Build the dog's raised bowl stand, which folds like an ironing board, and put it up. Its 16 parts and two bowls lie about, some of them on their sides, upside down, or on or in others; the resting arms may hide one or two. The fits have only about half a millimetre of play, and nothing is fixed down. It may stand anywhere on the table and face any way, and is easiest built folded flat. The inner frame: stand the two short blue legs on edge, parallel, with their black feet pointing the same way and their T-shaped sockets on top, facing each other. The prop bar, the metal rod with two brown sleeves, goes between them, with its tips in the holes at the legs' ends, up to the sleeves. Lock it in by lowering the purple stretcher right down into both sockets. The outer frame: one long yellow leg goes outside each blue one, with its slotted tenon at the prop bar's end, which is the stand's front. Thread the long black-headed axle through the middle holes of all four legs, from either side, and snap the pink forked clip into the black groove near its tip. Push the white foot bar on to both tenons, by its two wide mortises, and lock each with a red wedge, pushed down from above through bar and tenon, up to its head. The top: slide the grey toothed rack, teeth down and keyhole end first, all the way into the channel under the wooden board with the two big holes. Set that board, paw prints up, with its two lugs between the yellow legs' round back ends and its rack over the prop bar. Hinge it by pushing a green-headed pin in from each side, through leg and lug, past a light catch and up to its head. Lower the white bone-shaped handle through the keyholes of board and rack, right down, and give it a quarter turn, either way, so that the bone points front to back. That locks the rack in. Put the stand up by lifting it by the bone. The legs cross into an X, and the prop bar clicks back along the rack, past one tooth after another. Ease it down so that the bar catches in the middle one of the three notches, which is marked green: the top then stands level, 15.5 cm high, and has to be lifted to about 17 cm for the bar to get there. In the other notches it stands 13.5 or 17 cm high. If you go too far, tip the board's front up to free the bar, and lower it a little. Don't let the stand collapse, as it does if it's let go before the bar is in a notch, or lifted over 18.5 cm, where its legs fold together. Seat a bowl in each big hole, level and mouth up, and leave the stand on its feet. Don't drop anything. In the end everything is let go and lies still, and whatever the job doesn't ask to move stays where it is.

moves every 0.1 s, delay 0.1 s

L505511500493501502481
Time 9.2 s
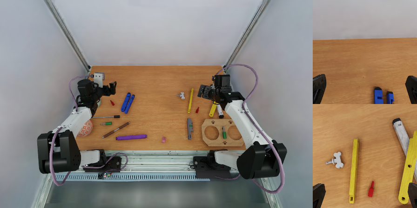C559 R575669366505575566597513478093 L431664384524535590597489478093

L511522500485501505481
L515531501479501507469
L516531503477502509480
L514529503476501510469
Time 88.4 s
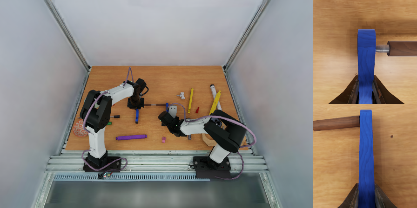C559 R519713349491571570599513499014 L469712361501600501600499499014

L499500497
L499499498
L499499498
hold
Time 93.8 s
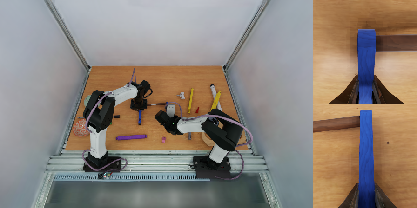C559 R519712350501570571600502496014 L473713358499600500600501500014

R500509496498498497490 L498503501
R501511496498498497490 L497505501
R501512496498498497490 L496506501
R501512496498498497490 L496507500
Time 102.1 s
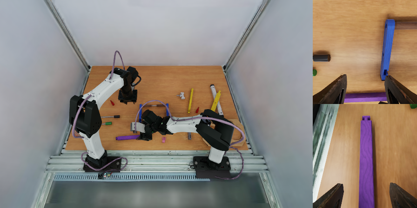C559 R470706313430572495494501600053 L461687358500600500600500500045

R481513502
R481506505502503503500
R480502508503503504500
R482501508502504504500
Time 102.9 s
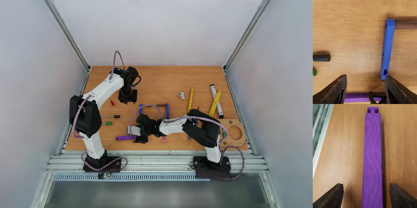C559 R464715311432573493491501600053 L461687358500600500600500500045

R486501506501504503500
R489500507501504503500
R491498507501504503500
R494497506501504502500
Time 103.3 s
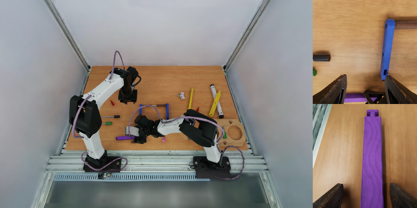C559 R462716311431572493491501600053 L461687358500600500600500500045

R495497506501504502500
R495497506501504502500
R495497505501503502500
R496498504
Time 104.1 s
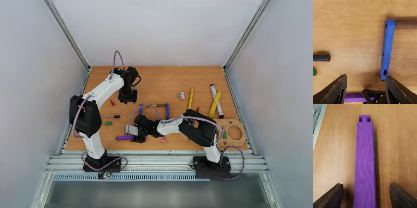C559 R460716313430571496495500600053 L461687358500600500600500500045

hold
hold
R501500499500500500460
R501500499500500500460
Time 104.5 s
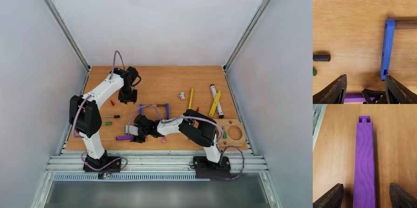C559 R460716313430571496495500600046 L461687358500600500600500500045

R501500499500500500462
R501500500500500500479
R501501500500500500479
R501501500500500500479
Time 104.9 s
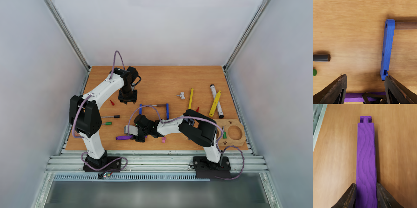C559 R460716313430571496494500600022 L461687358500600500600500500045

R501489500
R501478500
R510469507
R518460515500501500490
R519458518
R523459526501501503490
R528465528501500503490
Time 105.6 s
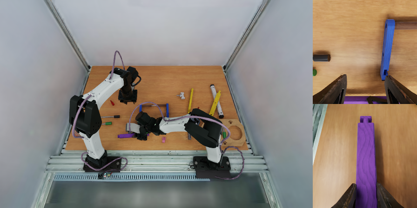C559 R464710316432573497497501600022 L461687358500600500600500500045

R534470527501500502490
R527475518
R529477515500497502490
R531479514500496502490
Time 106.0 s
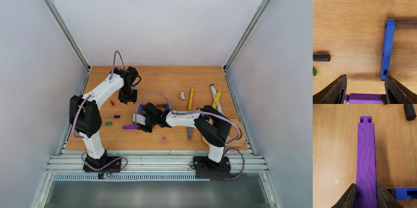C559 R472704326431573502502499600022 L461687358500600500600500500045

R538479518499497502490
R532481515
R532480514500497502490
R531482512500496502490
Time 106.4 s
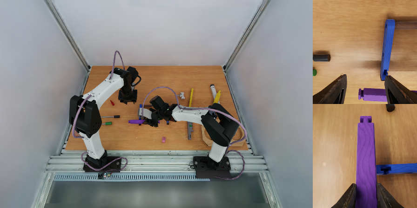C559 R481701334431573504505500600022 L461687358500600500600500500045

R537483516499496502490
R530483513500497503490
R526496511500497503490
R520507506501495504490
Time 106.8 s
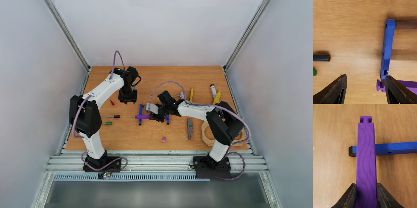C559 R490700341432574505507500600022 L461687358500600500600500500045

R517514503500494504490
R514511502500495503490
R506505501500496503490
R501500496500495504490 L507503491504499494500
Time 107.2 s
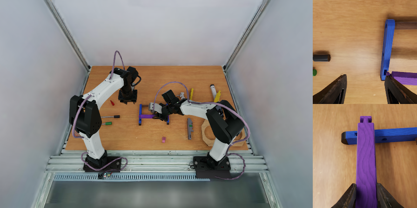C559 R495704343433574504506500600022 L461687358500600500600500500045

R500498495500495504490 L515506483507498487500
R500499495499496504490 L521506476511496481500
R501499495499496503490 L529493481517495476500
R501500496499497503490 L537487488522495473500
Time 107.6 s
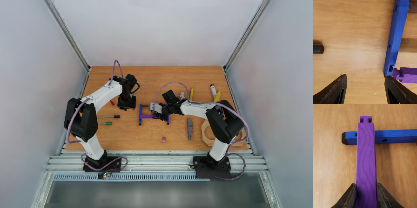C559 R495704342431573503504499600022 L460694349505600498600495504045

R501499498 L540488490522495472500
L539493490520495472500
L538494490519495471500
L539492491519495471500
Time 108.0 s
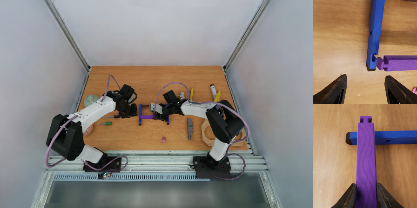C559 R495704341430571501502500600022 L467697340527595515596472508045

L540489491520495471500
L539486493519495472500
L536484497518495473500
L532482501516495476500
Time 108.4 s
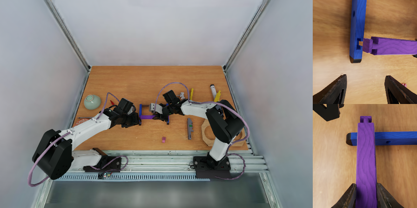C559 R495703341430571501502500600022 L474701332544586527588453508045

L527480506514497481500
L524479506513498483500
L521479506512498485500
L519482503511498486500
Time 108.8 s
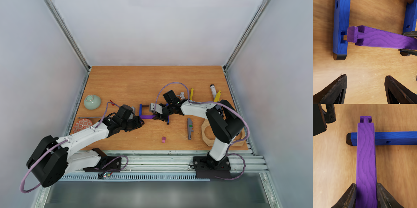C559 R495703341430571501502500600022 L478701330553578534581442508045

L517483502511498488500
L517483503511498488500
L516483503511498488500
L515482504511498489500
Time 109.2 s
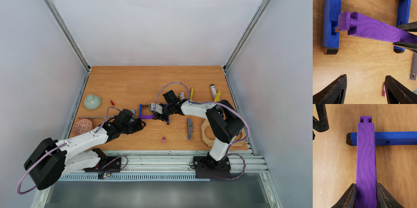C559 R495703341430571501502500600022 L480702328557574537577437507045

L513481507510499490500
L511480509509499492500
L510481509508499493500
L509482508507500494500
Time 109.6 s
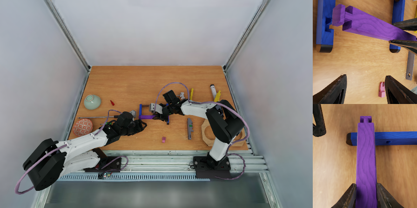C559 R495703341430571501502500600022 L482701327559570539574433506045

L508483507507500495500
L507485506506501495500
L505489504505501497500
L503494502503501498500
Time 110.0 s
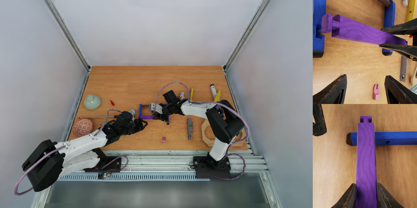C559 R495703341430571501502500600022 L483698329562566543572430503045

L502499500
hold
L500502499
L499503499
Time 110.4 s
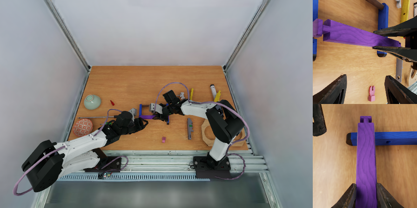C559 R495703341430571501502500600022 L484696329564563544570429501045

L498503499
L499503499
L499502499
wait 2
R501503500
R501506500500498500490
R502509500
R501509500500497500490
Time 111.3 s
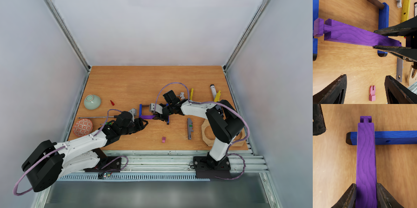C559 R495704342430571501502500600022 L484697329563564544570429501045

R501509500500497500490
R500508498499497500490
R499507498499497500490
R499507498499497500490
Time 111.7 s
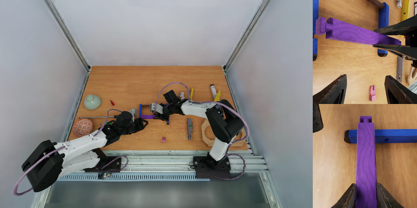C559 R496704342430571502502499600022 L484697329563564544570429501045

R499507498
R499505498
R498501498
R498497499
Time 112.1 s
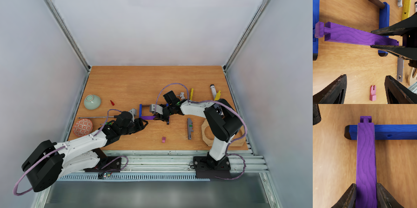C559 R496707342431572500500500600022 L484697329563564544571429501045

R498497499
R498497500
R498498501
R499498501
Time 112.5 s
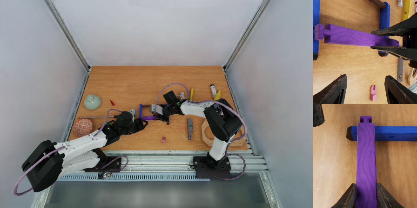C559 R496706341430571499499500600022 L484697329563564544571429501045

R499498501
R499498501
R499498501
R499499501
R499498501
R499498501
R499499501
R499499501
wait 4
R500501500
R500503500
R500504500
R500505500
R500507500
R500508501
R500508500
R501508500
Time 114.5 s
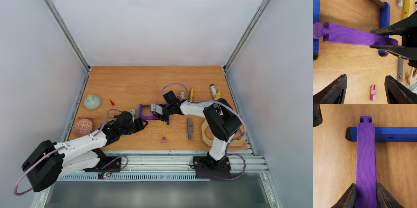C559 R495707342430571499499500600022 L484697329563564544571429501045

R501508500
R501508499
R502510499
R502510498
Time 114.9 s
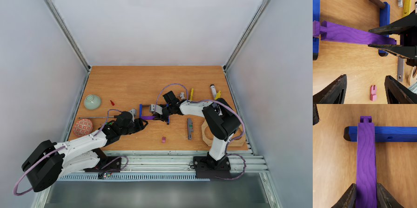C559 R495707342430571500499500600022 L484697329563564544571429501045

R502511498
R503511497
R503513497
R503515496
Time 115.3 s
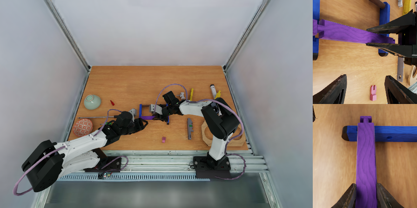C559 R495708343429571500499499600022 L484697329563564544571429501045

R504517496
R505518495
R505521494
R506523493
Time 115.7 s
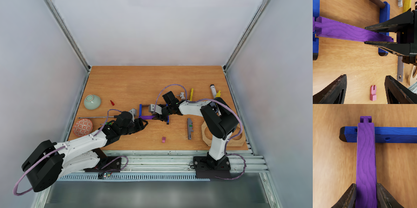C559 R494709344429570501499498600022 L484697329563564544571429501045

R507522493497500498490
R508522492497501497490
R509522491497501497490
R510522491497501496490
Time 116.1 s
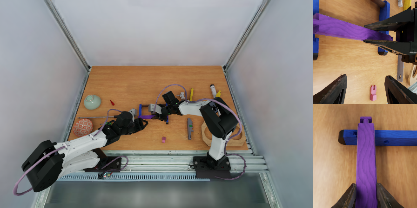C559 R493708344427568501499497600022 L484697329563564544571429501045

R510522491497501496490
R510522491497501496490
R510522491497501496490
R500500500500500500490
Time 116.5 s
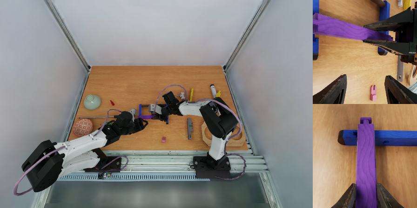C559 R493709344426568502499496600022 L484697329563564544571429501045

hold
hold
hold
R500496500
R500492500
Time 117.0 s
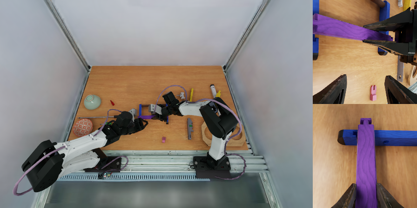C559 R493709344426568502499496600022 L484697329563564544571429501045

R500492500
R500489501
R499486501
R499484501
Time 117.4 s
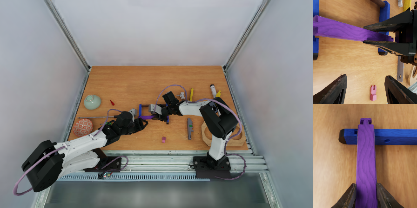C559 R493709344427569500499498600022 L484697329563564544571429501045

R499481501
R499478502
R499477502503500502490
R499477502503500502490
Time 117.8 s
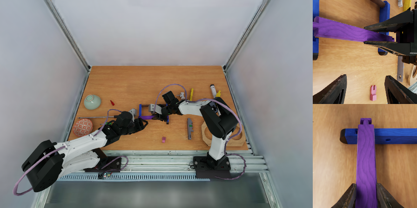C559 R493708343428570499499500600022 L484697329563564544571429501045

R498478502504500503490
R498479503504500503490
R498479503504500503490
R498479503504500503490
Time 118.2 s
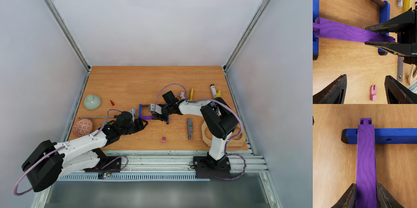C559 R494708343428570499499500600022 L484697329563564544571429501045

R498481503504500503490
R498487503503500502490
R499496502
R500502500
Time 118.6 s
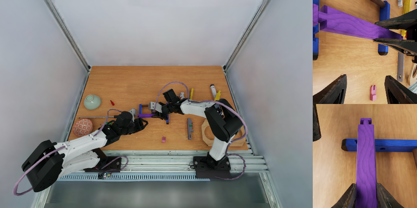C559 R493702344426567502499496600022 L484697329563564544571429501045

R500504499
R500504499
R500504499
R500504499
R500504500
R500504500
R500503500
R501504500
R501503500
R501503500
R500503500
R500503500
R500503500
R500502500
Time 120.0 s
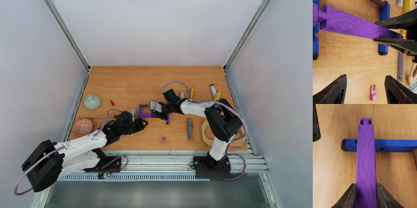C559 R493702344426568502499496600022 L484697329563564544571429501045

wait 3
R503501498499500499490
R505502496498500498490
R507502494497499497490
R508503493497499497490
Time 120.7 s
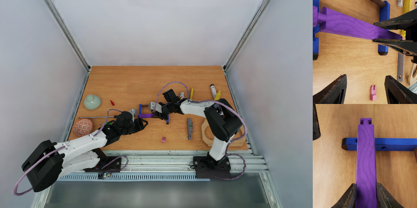C559 R493703343427568501499498600022 L484697329563564544571429501045

R508504494498499497490
R507505496
R506505497
R506504497
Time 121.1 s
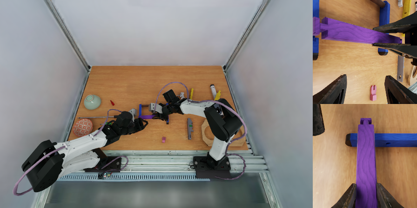C559 R494704342428570499498499600022 L484697329563564544571429501045

R506504497
R506504497
R506504497
R506504497
R505504497
R505504497
R503502498
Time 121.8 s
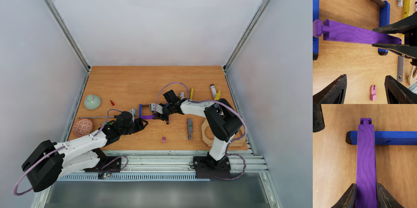C559 R495705342429570499498499600022 L484697329563564544571429501045

hold
hold
R500498500
R500498500
R500498500
R500498500
R500498500
R499498500
R499498500
R499498500
R500498500
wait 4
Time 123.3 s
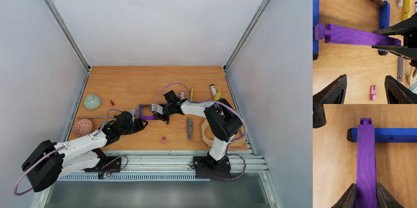C559 R496705342429570499498500600022 L484697329563564544571429501045

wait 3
R500502500
R500503500
R500504500
R499505500
R499506501
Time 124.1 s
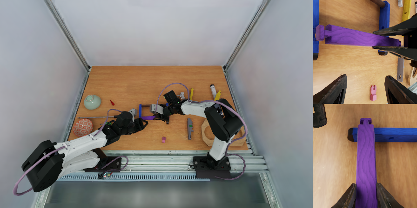C559 R496706341429571498498500600022 L484697329563564544571429501045

R499506502
R498507502
R497507503
R497508503
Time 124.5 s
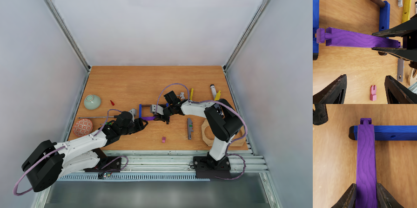C559 R496706341429571498498500600022 L484697329563564544571429501045

R497509503
R498511503
R498512502
R498513502
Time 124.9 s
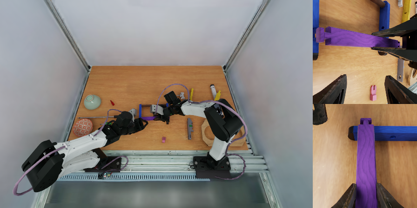C559 R496706341429570499498499600022 L484697329563564544571429501045

R498514502
R498515502
R498516502
R498519502
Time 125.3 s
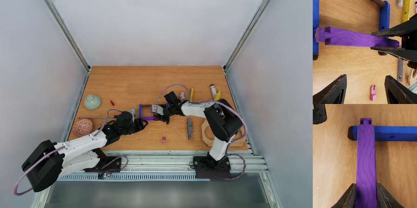C559 R496707341428570499498498600022 L484697329563564544571429501045

R498522502
R498522502
R499522501
R499522501
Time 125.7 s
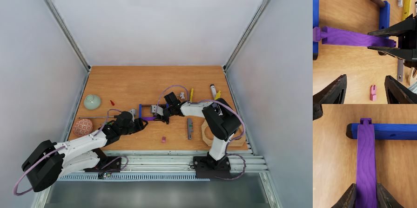C559 R496709342428569500498498600022 L484697329563564544571429501045

R500523500497500498490
R500520500497500498490
R500519500497500498490
R500519500497500498490
R500519500497500498490
R500519500497500498490
R500519500497500498490
R500500500500500500490
